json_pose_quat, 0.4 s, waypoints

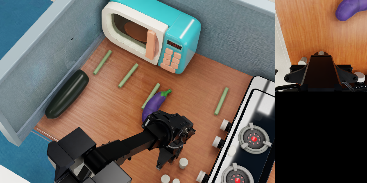R 278 -73 37, 0 0 -100, 99 -13 0, 12. Camera -11 -160 857, 42 25 -87, 51 -86 0
{"arm": {"position": [0.278, -0.073, 0.037], "rotation": [0.001, -0.753, -0.658, 0.002], "gripper": 0.012}}

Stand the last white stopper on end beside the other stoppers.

{"arm": {"position": [0.278, -0.075, 0.034], "rotation": [0.000, -0.750, -0.661, 0.002], "gripper": 0.010}}
